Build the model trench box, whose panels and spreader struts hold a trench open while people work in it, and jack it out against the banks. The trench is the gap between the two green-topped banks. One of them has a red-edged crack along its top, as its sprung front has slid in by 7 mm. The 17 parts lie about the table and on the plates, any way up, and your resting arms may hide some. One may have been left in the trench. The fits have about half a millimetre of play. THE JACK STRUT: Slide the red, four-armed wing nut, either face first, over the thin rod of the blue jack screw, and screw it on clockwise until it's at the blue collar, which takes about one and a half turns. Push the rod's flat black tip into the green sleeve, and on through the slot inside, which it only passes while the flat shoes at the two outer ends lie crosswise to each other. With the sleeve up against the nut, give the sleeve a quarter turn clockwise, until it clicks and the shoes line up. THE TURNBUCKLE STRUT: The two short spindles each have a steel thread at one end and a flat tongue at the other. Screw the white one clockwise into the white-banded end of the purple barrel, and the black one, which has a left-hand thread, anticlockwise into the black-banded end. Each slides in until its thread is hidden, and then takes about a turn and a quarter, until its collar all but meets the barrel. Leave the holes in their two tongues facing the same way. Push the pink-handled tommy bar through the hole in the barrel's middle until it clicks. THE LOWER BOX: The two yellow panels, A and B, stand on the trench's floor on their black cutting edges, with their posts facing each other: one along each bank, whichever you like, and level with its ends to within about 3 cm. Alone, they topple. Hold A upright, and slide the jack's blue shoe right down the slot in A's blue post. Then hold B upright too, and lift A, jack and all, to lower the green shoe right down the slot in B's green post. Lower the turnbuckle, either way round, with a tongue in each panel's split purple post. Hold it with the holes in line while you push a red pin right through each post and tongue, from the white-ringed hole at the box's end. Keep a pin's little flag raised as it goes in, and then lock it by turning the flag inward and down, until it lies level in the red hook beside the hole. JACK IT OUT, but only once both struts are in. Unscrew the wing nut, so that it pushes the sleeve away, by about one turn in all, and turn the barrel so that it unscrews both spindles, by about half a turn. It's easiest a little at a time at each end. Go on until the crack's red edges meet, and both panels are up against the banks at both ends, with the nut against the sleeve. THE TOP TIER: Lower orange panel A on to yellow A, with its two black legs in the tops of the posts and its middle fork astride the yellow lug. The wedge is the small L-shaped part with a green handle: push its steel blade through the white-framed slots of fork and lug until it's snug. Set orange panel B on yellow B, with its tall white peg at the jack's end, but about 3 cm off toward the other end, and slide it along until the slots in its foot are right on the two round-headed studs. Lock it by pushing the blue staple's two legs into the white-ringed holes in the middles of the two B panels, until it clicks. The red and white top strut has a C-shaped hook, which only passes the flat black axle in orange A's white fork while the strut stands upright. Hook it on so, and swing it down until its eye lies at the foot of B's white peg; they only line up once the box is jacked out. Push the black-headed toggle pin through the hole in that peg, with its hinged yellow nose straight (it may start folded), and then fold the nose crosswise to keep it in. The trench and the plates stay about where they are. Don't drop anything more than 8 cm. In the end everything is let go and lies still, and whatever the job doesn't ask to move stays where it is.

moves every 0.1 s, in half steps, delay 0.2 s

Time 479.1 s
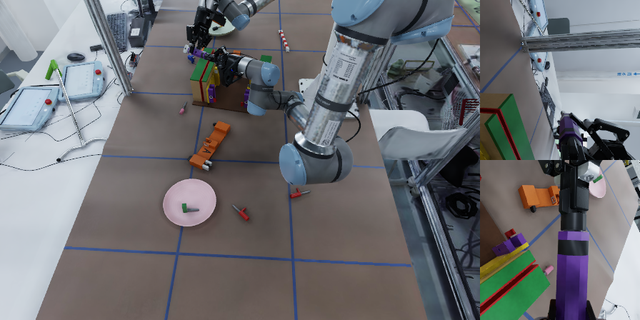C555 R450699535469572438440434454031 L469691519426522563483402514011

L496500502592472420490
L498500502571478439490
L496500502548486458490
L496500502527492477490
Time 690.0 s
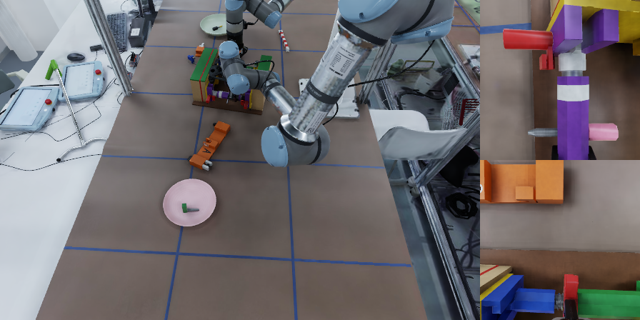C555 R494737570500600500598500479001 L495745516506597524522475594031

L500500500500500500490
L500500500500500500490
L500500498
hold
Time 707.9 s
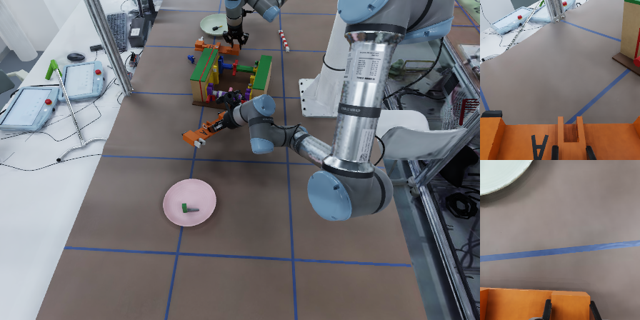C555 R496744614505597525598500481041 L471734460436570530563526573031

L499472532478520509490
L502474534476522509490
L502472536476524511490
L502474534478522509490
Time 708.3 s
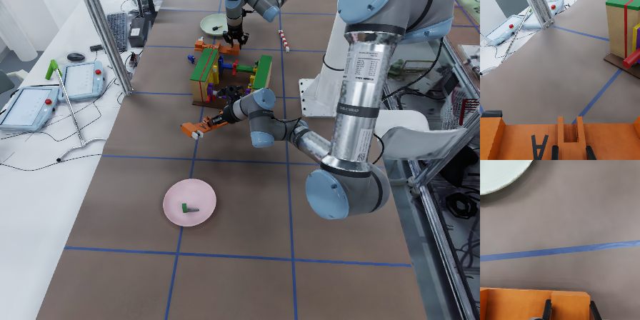C555 R496744614505597525598500481041 L471731463435570529567534566031

L500474536478522509490
L500474538478522509490
L500474540476522511490
L500476538478520511490
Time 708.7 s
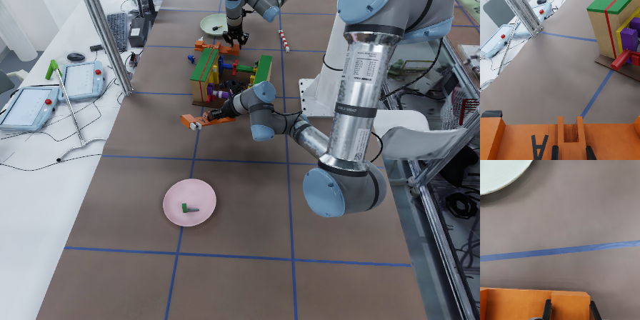C555 R496744614505597525598500481041 L471728468435570529571544555031

L500476538476522511490
L502476540476522509490
L502476542476522509490
L502478540478522509490
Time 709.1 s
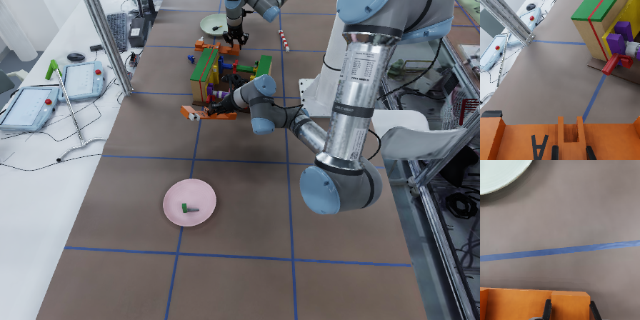C555 R496744614505597525598500481041 L471725472434570528574552543031

L500478542478522509490
L500478542478522509490
L500478544476522509490
L500478544476522509490
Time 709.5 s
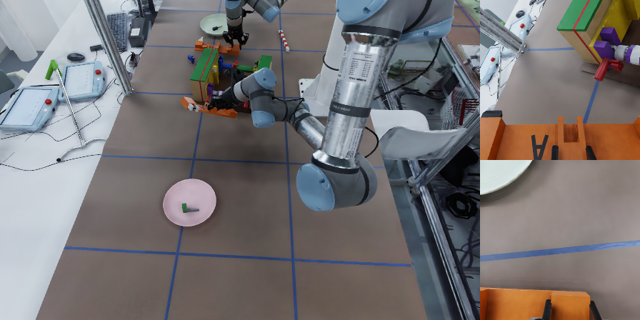C555 R496744614505597525598500481041 L471723476434570527575557533031

L500480544476522509490
L500480544476522509490
L502480544476522509490
L502480544476522509490
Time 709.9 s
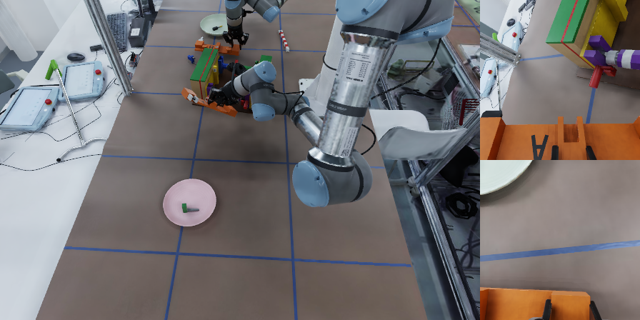C555 R496744614505597525598500481041 L471720482434570526575563520031

L502482546478522509490
L500482546478522509490
L500482548478522509490
L500482546476522509490
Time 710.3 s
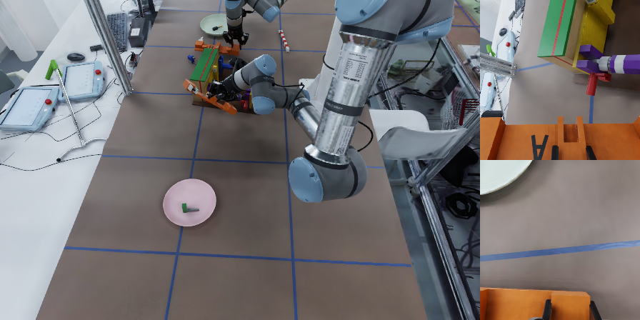C555 R496744614505597525598500481041 L471718488434570526574567505031

L500484546476522509490
L500484546476522509490
L500486548476522509490
L500486548476522507490
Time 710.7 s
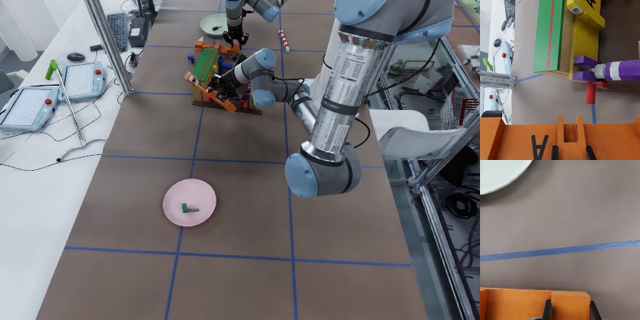C555 R496744614505597525598500481041 L471716493433570525571570494031

L500488546476522507490
L500488546476522507490
L500490546476522509490
L500490546476522509490
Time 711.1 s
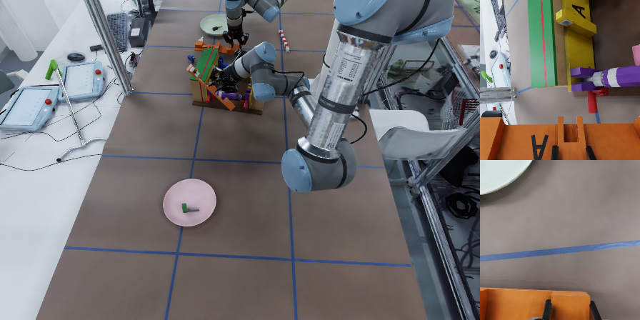C555 R496744614505597525598500481041 L471714499433570525567571479031

L500490546476522509490
L500490546474522507490
L500490548474522507490
L500492546476520507490
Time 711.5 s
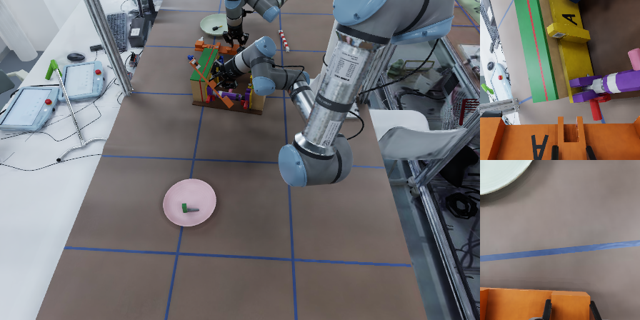C555 R496744614505597525598500481041 L471712504433570524563571468031

L500492546476522507490
L500494546476522507490
L500494546474522509490
L500494544476522507490
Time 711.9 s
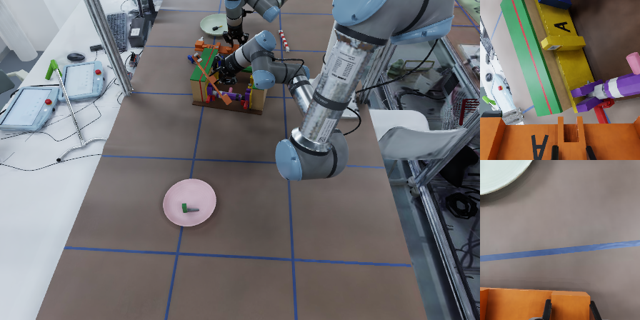C555 R496744614505597525598500481041 L471711510433571523557569455031

L500494544476522507490
L500494546474522507490
L500494546474524507490
L500494542476522507490
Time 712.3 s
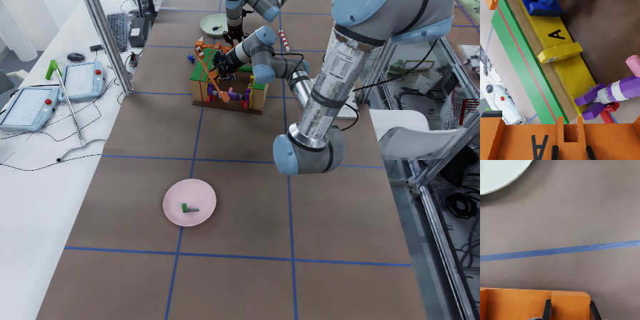C555 R496744614505597525598500481041 L471710516433571522549565442031

L500496542476522507490
L500496544474522507490
L500496546474524509490
L500496540476520507490
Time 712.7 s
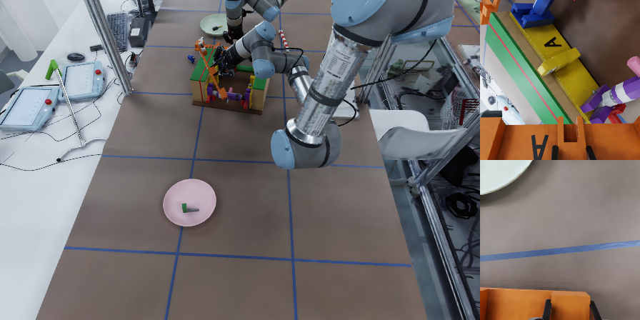C555 R496744614505597525598500481041 L471709521433571521541560431031

L500498542476522507490
L500498542474524507490
L500498544472526507490
L500500536476520507490
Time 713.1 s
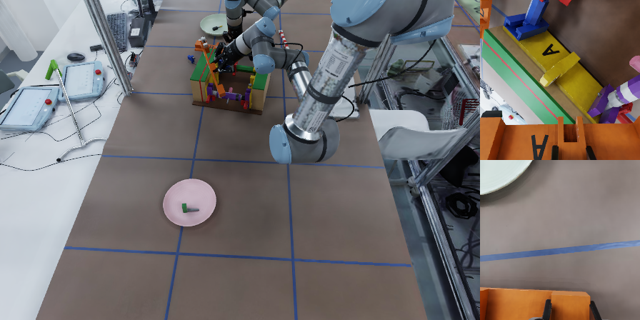C555 R496744614505597525598500481041 L471709526432571520532554422031

L500500538476522507490
L500500538474522507490
L500500540472524507490
L499500532478520505490
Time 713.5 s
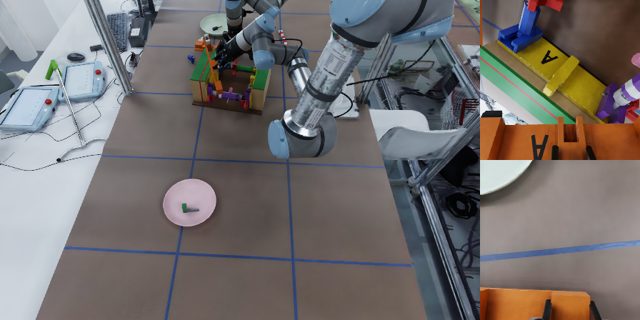C555 R496744614505597525598500481041 L471709531432571520523546414031

L499500532478520505490
L499502530478520505490
L499502532476522507490
L501502530476520507490
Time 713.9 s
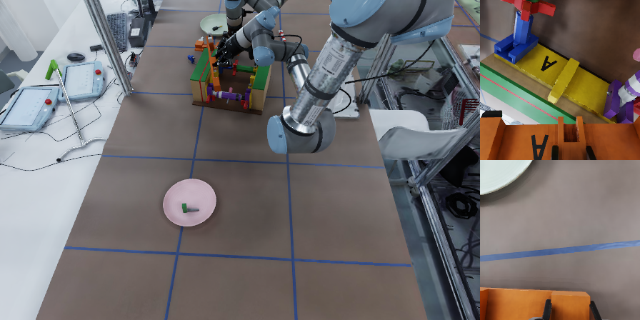C555 R496744614505597525598500481041 L471708535432571519515539409031

L501502528478520507490
L501504526478520505490
L499504524480518505490
L499504522480518505490
